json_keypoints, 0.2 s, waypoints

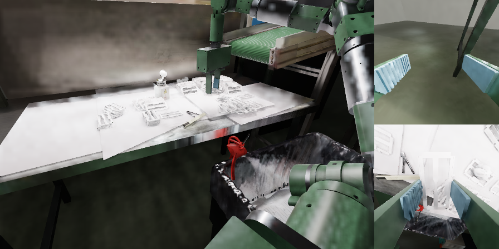R 535 -581 99, 1 -1 -100, 8 -100 1, 43. L 478 396 -304, 94 -1 -35, 0 -100 3, 86. Base. Head -44 30. Camera 119 -36 329, 62 -60 -50, -70 -72 0
{"right": {"points": [534.4, -579.3, 218.6, 532.8, -549.6, 98.2, 537.6, -612.1, 99.0]}, "left": {"points": [365.7, 397.3, -262.8, 478.3, 343.0, -302.9, 478.3, 449.0, -305.9]}, "base": [0.0, 0.0, 0.000], "head": [-0.769, 0.524]}

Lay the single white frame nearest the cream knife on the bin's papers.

{"right": {"points": [516.3, -583.2, 223.4, 515.5, -566.5, 102.1, 519.9, -614.4, 105.1]}, "left": {"points": [365.9, 397.1, -262.8, 478.5, 342.9, -302.9, 478.4, 448.9, -306.1]}, "head": [-0.767, 0.523]}
